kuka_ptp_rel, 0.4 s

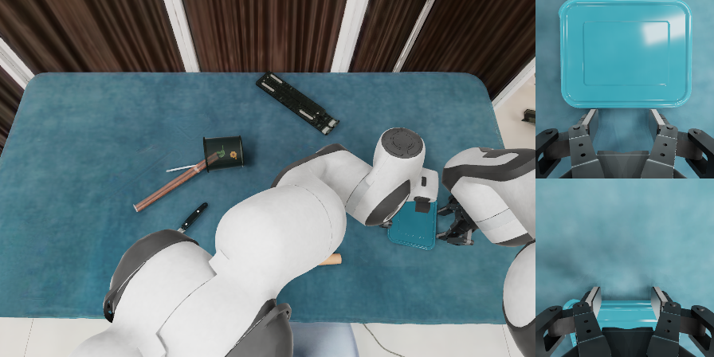R joints -12 26 -14 -130 37 149 2, 461 -463 23, 5 19 -98, -97 25 -1, 53. L joints -36 56 -14 -79 2 140 14, 500 -324 23, -4 -21 -98, -97 25 -2, 53. Camera 212 -21 868, 41 -1 -91, -2 -100 0

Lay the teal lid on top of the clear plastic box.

R: PTP_REL {A1 2.68, A2 -8.71, A3 -2.56, A4 -2.46, A5 -7.20, A6 -4.69, A7 7.20}
R: GRIP(53.5)
L: PTP_REL {A1 1.66, A2 -7.32, A3 -0.83, A4 -4.52, A5 -0.96, A6 -2.64, A7 0.15}
L: GRIP(53.5)
